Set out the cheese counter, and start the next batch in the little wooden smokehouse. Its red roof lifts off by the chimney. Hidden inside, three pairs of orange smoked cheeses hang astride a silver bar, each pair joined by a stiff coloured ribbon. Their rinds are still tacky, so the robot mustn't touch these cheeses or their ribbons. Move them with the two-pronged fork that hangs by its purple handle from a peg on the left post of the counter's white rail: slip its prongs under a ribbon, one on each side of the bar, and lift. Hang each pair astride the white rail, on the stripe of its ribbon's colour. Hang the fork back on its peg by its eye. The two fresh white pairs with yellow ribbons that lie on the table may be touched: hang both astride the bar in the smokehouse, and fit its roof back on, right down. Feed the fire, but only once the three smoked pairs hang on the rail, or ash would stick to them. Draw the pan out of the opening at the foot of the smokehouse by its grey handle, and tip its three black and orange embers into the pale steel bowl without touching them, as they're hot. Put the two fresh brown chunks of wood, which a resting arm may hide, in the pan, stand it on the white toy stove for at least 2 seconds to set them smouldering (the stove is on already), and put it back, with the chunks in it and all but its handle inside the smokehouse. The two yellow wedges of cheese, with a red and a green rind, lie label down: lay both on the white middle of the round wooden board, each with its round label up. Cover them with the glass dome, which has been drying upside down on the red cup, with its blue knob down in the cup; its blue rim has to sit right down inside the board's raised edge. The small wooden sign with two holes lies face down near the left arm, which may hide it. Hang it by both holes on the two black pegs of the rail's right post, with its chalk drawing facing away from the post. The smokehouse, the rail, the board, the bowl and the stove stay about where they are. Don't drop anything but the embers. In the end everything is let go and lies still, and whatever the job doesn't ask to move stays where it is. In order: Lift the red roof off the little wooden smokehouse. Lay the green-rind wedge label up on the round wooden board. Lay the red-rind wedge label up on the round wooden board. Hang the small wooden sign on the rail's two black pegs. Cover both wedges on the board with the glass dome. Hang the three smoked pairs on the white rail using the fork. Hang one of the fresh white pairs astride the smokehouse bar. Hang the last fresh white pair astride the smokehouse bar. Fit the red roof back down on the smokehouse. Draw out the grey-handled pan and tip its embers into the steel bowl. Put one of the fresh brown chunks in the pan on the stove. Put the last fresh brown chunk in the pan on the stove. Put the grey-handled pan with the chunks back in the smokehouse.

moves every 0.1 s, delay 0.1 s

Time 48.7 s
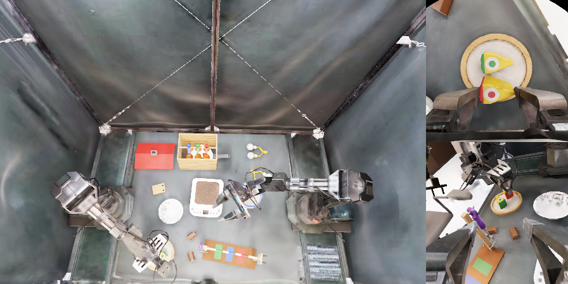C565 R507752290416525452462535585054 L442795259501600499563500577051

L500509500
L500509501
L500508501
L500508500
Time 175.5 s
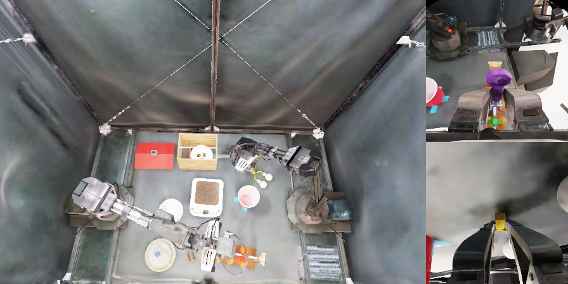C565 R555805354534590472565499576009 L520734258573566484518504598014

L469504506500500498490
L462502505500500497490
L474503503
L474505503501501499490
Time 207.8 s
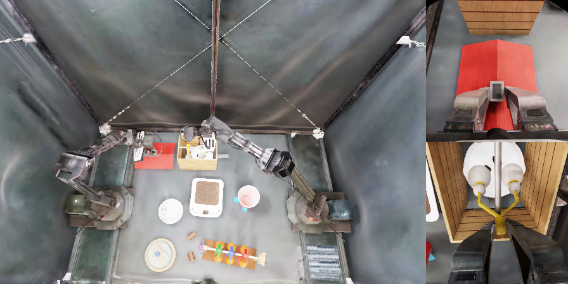C565 R499769373499600501503499600010 L430799376559581500499500600019

R501500500499500500523
R501499500499500500523
R501500500500500500517
hold
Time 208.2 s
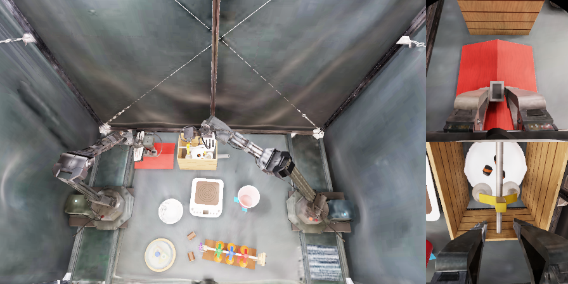C565 R499769372500600500503500600030 L430799376559581500499500600019

hold
hold
hold
hold
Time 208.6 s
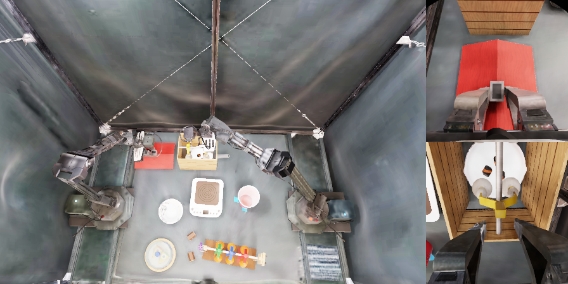C565 R499769372499600500503500600032 L430799376559581500499500600019

hold
R500498500
R500497500
R500497500
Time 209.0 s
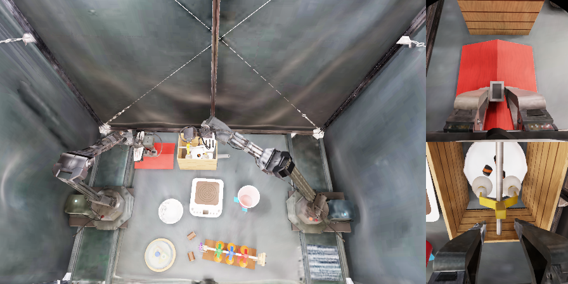C565 R499770372500600500503500600032 L430799376559581500499500600019

R500498500
hold
hold
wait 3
R501483500500500505513 L500476500
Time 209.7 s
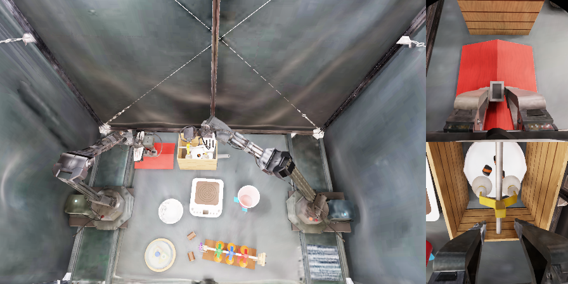C565 R500769372499600501503499600032 L430799376559581500499500600019

R502466500499500511513 L500453500
R506468499499499514508 L501444503
R510480499498498514500 L501448506
R511490498498498514500 L501452505
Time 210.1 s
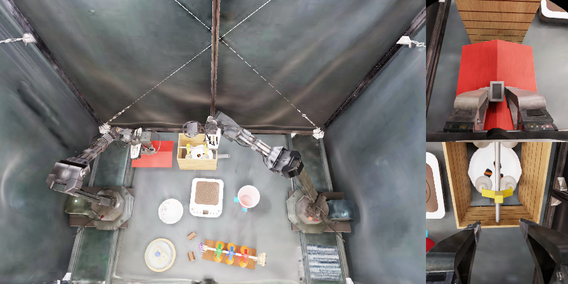C565 R501760372487599500502500600044 L429786374559581499499502600019

R507497497498499509500 L501465506
R508500496498498509500 L501466505
R511504495498497510500 L502461505
R513502495498497512500 L502454505
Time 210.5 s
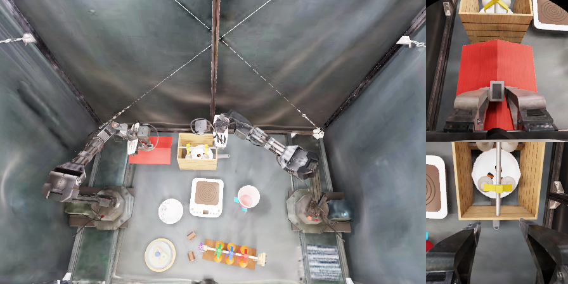C565 R505757372474597499499501600045 L429775374558581499500502600019

R509502498498499509500 L502465505
R510504498497499509500 L509466505
R511505496497498511500 L516463505501500500490
R513504495497498513500 L521459504
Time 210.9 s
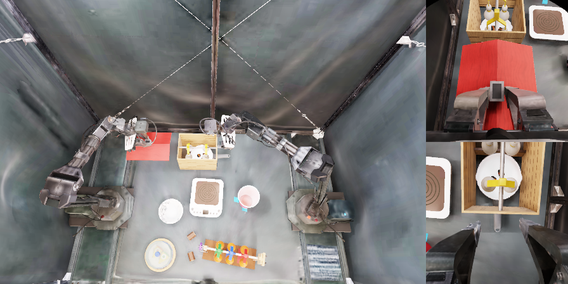C565 R510755371461592497496501600045 L430763374558581499499503600019

R514504496497498513500 L529468504502501501490
R514505496496498513500 L537477505501501501490
R513506496496499512500 L543484505
R508506497496500508500 L531490506
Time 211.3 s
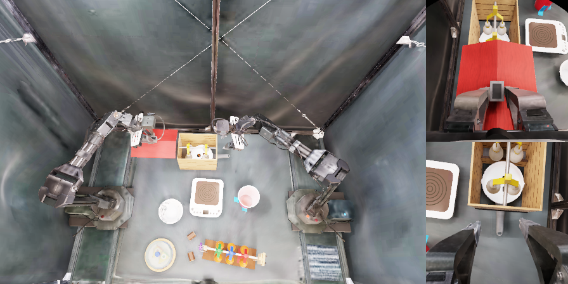C565 R515754369447584494492501600045 L440754373556582497500504600019

R508507497496499508500 L531492506501500500490
R509507495496498510500 L536493507
R512506496496498512500 L544493506500500500490
R509507499496500508500 L534493505
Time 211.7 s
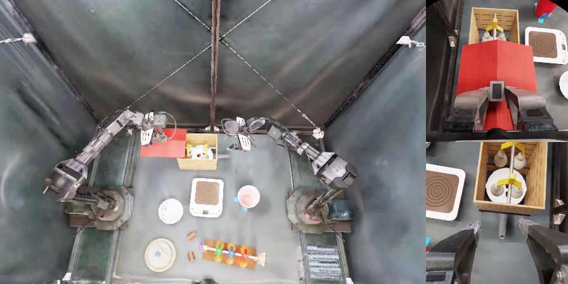C565 R520753368437577492488501599045 L451753374555583496499506600019

R509507498495500509500 L534493505
R509507495495499510500 L537493507501499500490
R512506496495498512500 L545492506500500500490
R509507499495500508500 L535492504
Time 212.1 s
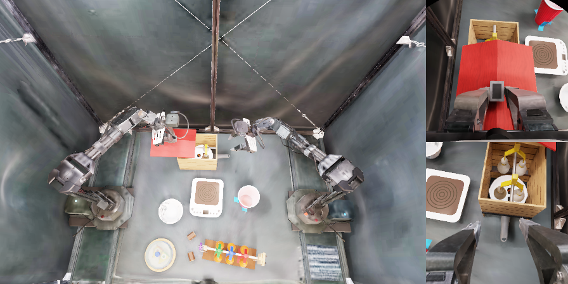C565 R524752367427568489486500599045 L462753374554584494499508600019

R509507498495500508500 L534492504501500500490
R510507496495498510500 L538492505
R511507495495498511500 L541491505501500499490
R510508498494499508500 L535492502
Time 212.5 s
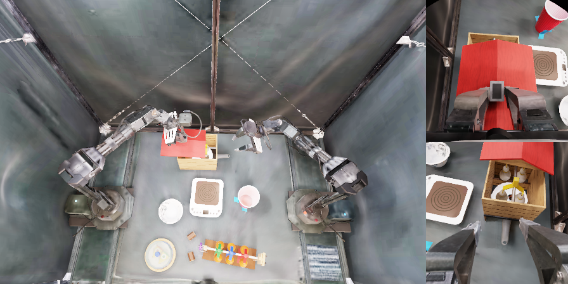C565 R528752366420559487484499599045 L474753374552585493499509600019

R511507497494499510500 L528496503501500499490
R511507495494497512500 L524500504
R512506496494498512500 L521501504
R509506498494499508500 L517498504
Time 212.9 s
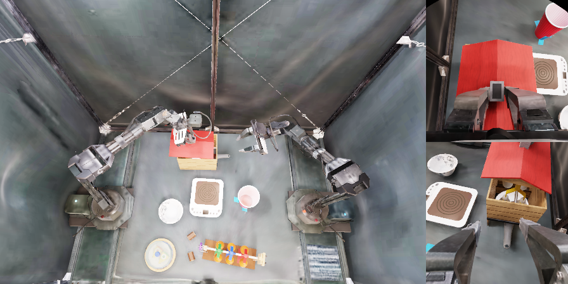C565 R533751365413547484481498598045 L482755373551586491500510599019

R503508498494500504500 L511498504
R499508498495500501500 L508499504
R498509499496499500500 L507501504
R498509499496500500500 L505504502
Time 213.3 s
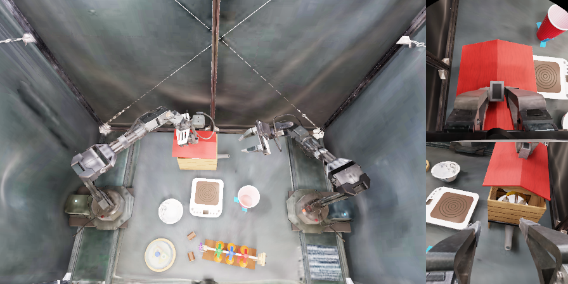C565 R535751365411542483481499598045 L485756374551585492499509600019

R498509500496500500500 L504506500
R499510500496500500500 L505505500
R499508500 L505503500
R499505500 L505500501
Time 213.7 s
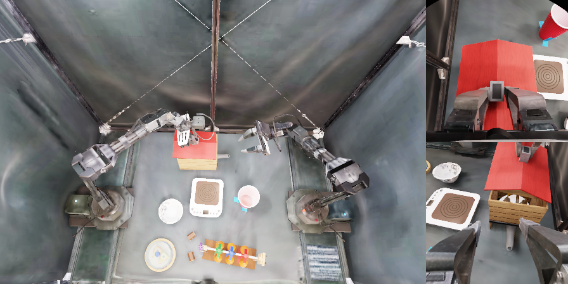C565 R535752365411542482481501598045 L485759374551585493499509600019

R500503500 L504498501
L504497501
L504496501
L504497501
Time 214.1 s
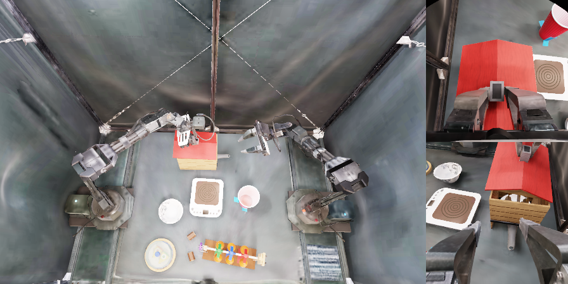C565 R534753365411541482481502598045 L485759374552585493499509600019

L503497500
L503497500
L502498500
L501498501
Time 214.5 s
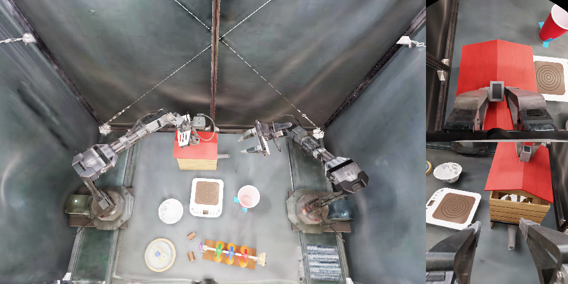C565 R534753365411541482481502598045 L486759374552585493499509600019

hold
hold
hold
hold
L500498501
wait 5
L501503500
L501506500
L500509500
L500512500500501500490
L500512500
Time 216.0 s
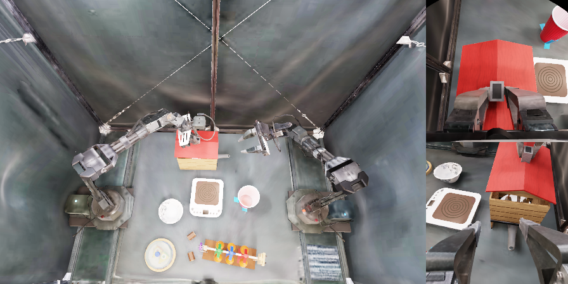C565 R534753365411541482481502598045 L487759375553584494499507600019

L501511501
L501509502
L502507503
L501505502500500499490
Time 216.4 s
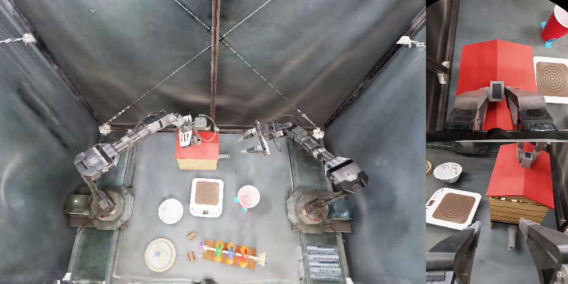C565 R534753365411541482481502598045 L487762375553584493500508600019

L500504501502500498490
L499506500503500498490
L498505499503499497490
L497505498504499497490
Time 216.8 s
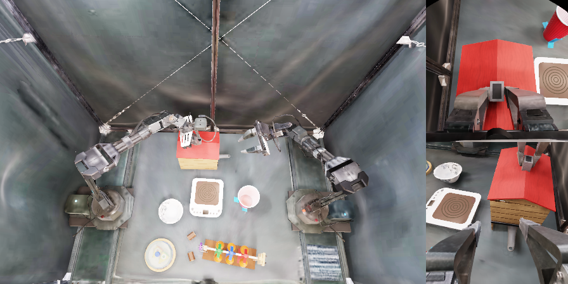C565 R534753365411541482481502598045 L488763376555584494501506600019

L496506498503499498490
L496507498503499498490
L496507497503499498490
L496506498
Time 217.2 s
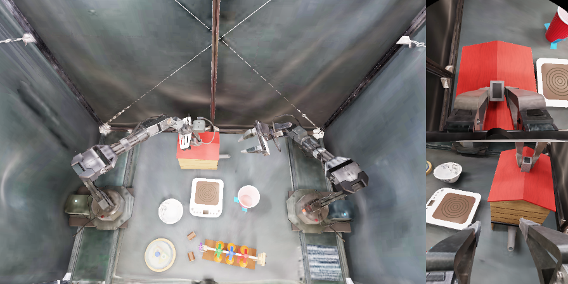C565 R534753365411541482481502598045 L488764376558581499501501600020

L496505499
L495505499
L495505499
L495505499
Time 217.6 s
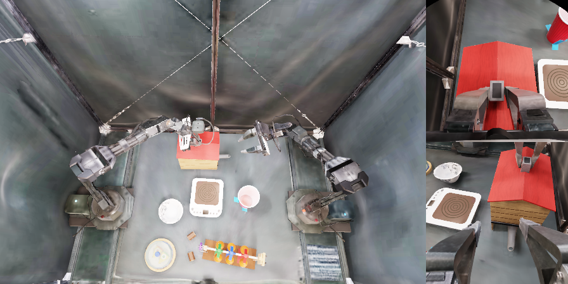C565 R534753365411541482481502598045 L488764376560580500500500600020

L496505498
L497504499
L497504498
L498504498
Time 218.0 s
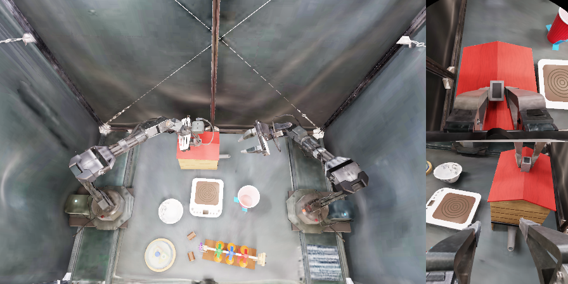C565 R534753365411541482481502598045 L488764376560580501500499600020

L498504499
hold
hold
L500501500500500500532
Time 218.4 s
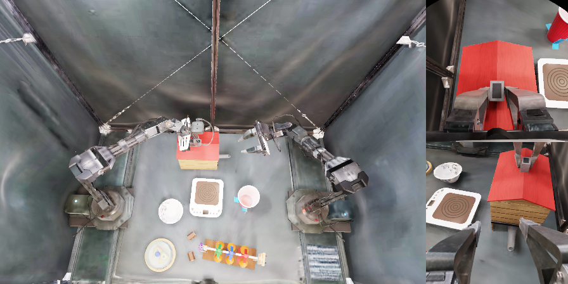C565 R534753365411541482481502598045 L488764375559580501500499600020

L500501500500500500532
L501499501500500499523
L502497501500500499505
L502498501
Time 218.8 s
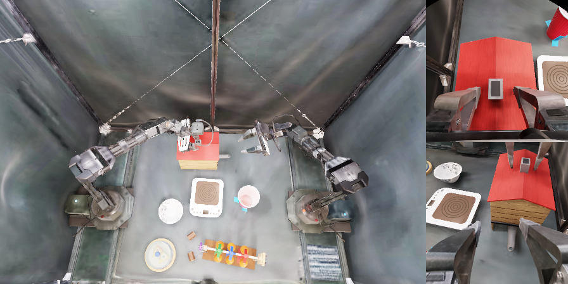C565 R535753365411541482481502598045 L487766375558581500501500600050

L502498502
L502497502
L502497502
L501496502
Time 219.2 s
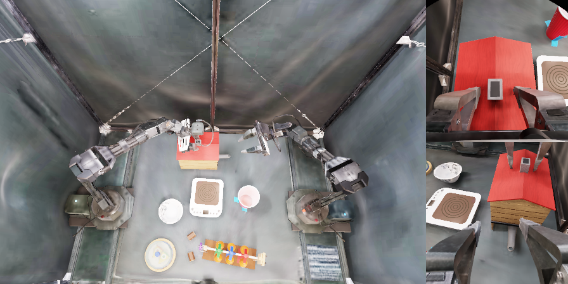C565 R535753365411541482481502598045 L487766374558581499501500600050

L501497502
L501498502
L500498501
hold
hold
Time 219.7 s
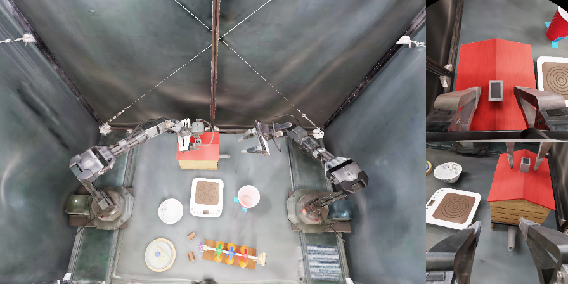C565 R535753365411541482481502598045 L487765375559581500501500600050

R500515503500502500505 L496488500501500500507
R499530505501504499505 L492476499501501500507
R499533507500505499500 L490470498
R498535507499506499500 L491472493502506500500
R498537506499506500500 L494478488504511500500
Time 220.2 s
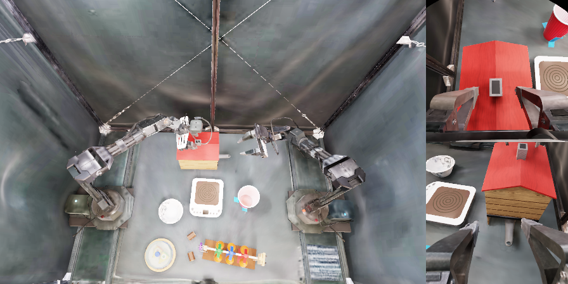C565 R535762367410542486485502599049 L485760374558581499503500600056

R498534505500505500500 L496482488505512500500
R498535505500505500500 L498486486505514499500
R497537505500506500500 L500488483506516499500
R497535503499505500500 L501491483505514500500
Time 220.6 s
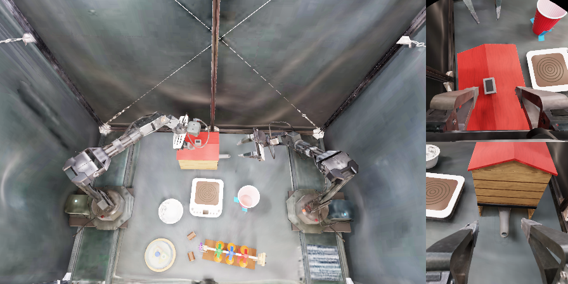C565 R535774369409542492492501600049 L484756371557582494518494598056

R497536503499505499500 L501491482505514500500
R497538504499505499500 L502491479506516500500
R497535503499504500500 L503491480506515499500
R488530501499503500500 L502491479506517500500
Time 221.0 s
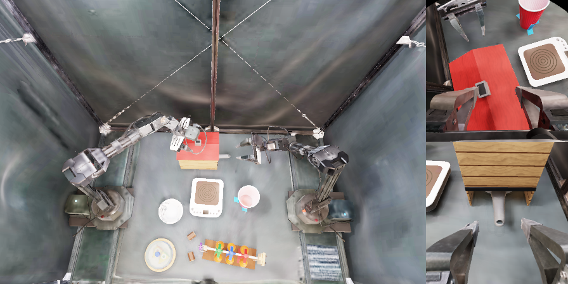C565 R534787372409542499499501600049 L484754367556582490535488593056

R479527500499502500500 L502492476507520500500
R481517498 L502492474507522500500
R488505499 L502491473508522500500
R494498501 L501492471508522500500
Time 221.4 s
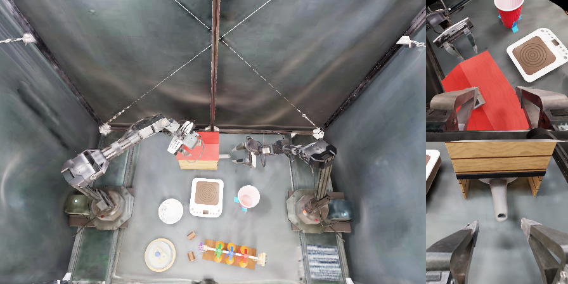C565 R530797371410543500502504600049 L484753361553583484555480581056

R496496502 L500493470508522500500
R496496501 L498496468508522501500
R496496501 L496498467508522501500
R497497500 L493502464507522502500
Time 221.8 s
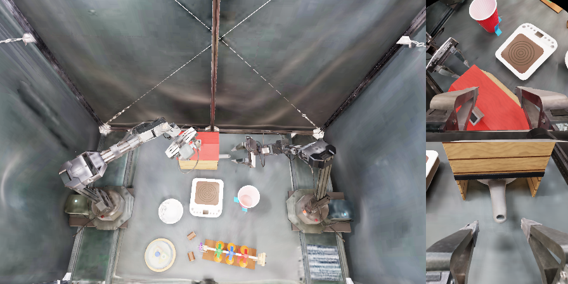C565 R529797372409542501502503600049 L484751353549585480574472561056

R498497500 L491505462507522502500
R499498500 L490509459507522502500
R499498499 L488511456507522502500
R499498499 L486514455507521503500
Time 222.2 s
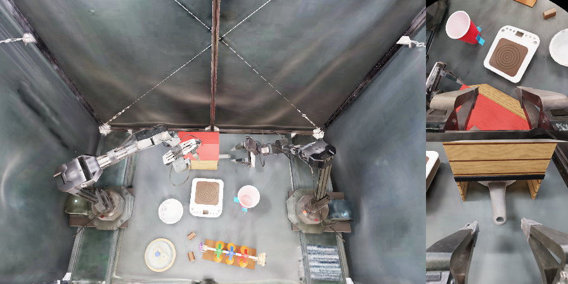C565 R529796372409542500502503600049 L482751343543587477586467539056

L484515456507520502500
L487514465505514502500
L486515466505513502500
L484518464506513503500
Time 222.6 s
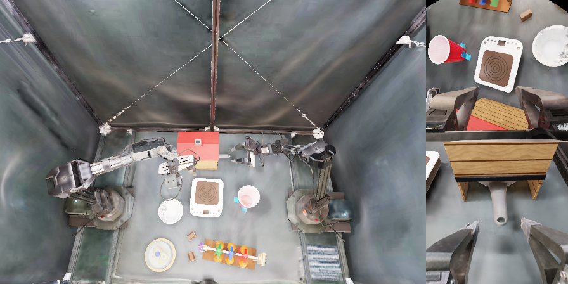C565 R529796372409542500501503600049 L478755329537590476593465514056

L484518462506514502500
L485520460506515503500
L485521460506516503500
L487520462506515503500
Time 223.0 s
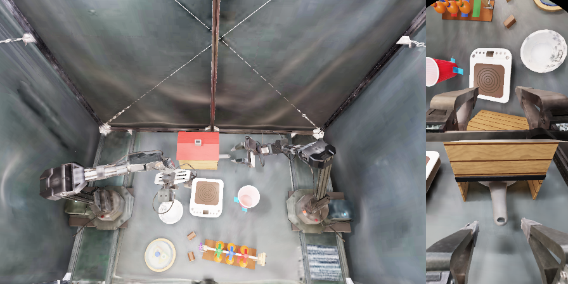C565 R529796372409542500501503600049 L474760317533592478594465496056

L488520462506515503500
L488522461507516503500
L489519465506515503500
L491519465506515503500
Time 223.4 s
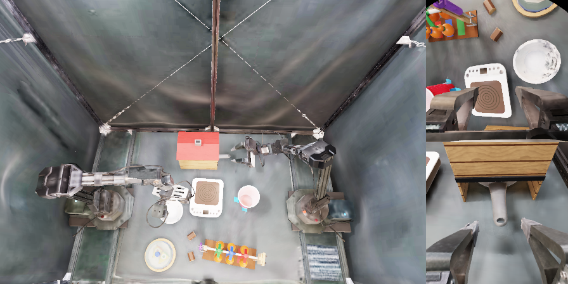C565 R529796372409542500501502600049 L471765304529594479591467476056

L492521464508516503500
L492520468507514504500
L494522467507515505500
L495524466508516505500
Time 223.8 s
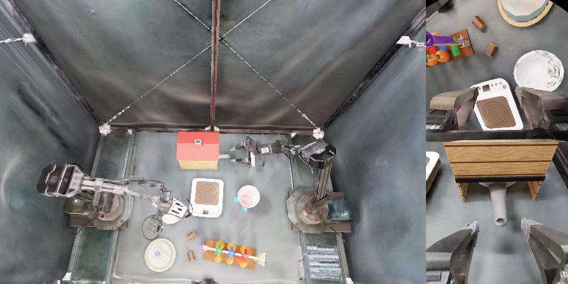C565 R529796372409542500501502600049 L470768293525595482585470458056

L495520471507513504500
L497519469507514503500
L500519467508516503500
L501516473507513503500
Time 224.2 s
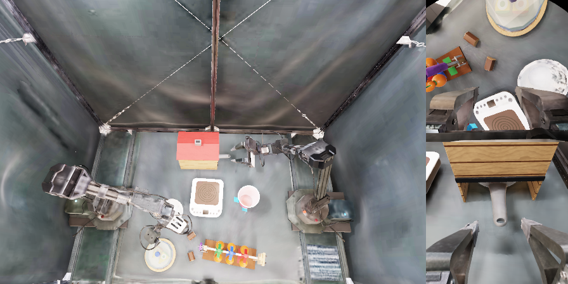C565 R529796372409542500501502600049 L470774283519597486577476441056

L501516470508514503500
L503517467509516503500
L501515473507513502500
L500516471508514503500
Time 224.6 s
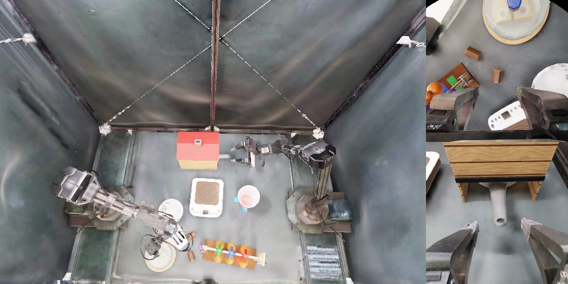C565 R529796372409542500501502600049 L471779272516598492567483427056

L502517469509516503500
L501514474508514502500
L499514473507514502500
L501513476507513502500
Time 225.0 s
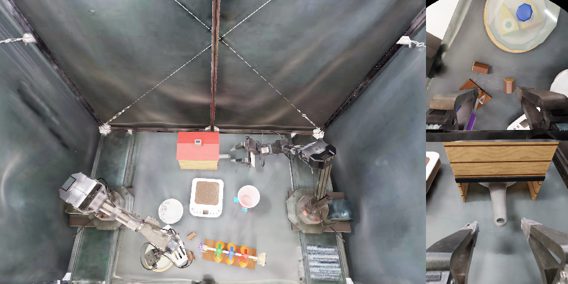C565 R529796372409542500501502600049 L473783262513599497554490417056

L501513477507513502500
L499510481506510502500
L499511489505507501500
L500513494504505501500
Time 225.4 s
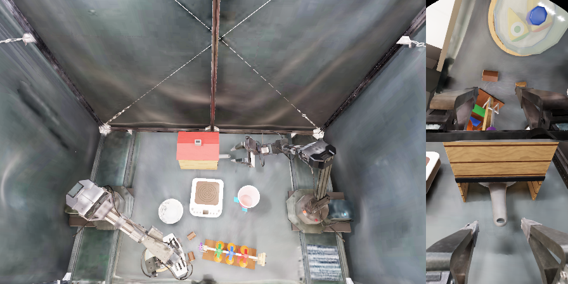C565 R529796372409542500501502600049 L474787256512599501544496410056

L501513495503504501500
L500512495502504501500
L500510496502504501500
L499510495502504501500
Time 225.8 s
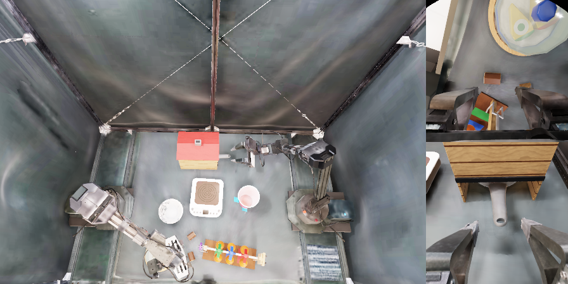C565 R529796372409542500501502600049 L475791254512599502541498409056

L500510495503504501500
L499509495503504500500
L498506497502503500500
L497504497
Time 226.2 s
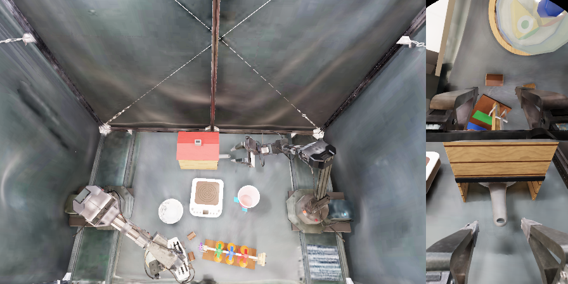C565 R529796372409542500501502600049 L476793253512599503538499408056

L496503498
L496502498
L496502499
L496502499
L496502499
L497502500
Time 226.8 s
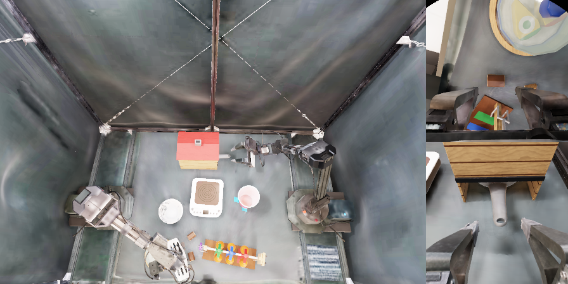C565 R529796372409542500501502600049 L476793253512599504537499407056

L498501501
L498501501
L498502501
L499501501
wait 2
R490505501 L505511503
R482507501 L509519504
R478511501 L511522505
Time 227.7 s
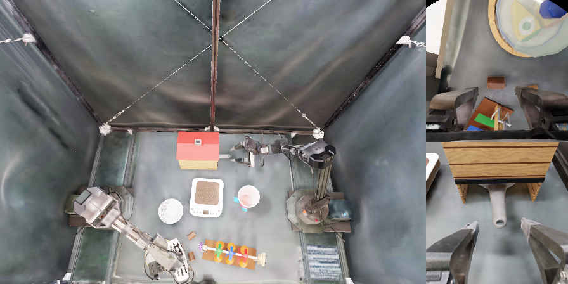C565 R528796372409542500501502600049 L476795252511599504536500407056

R483511501 L510516507
R487510502 L509512507
R490509503 L507512506
R491509503 L506511506
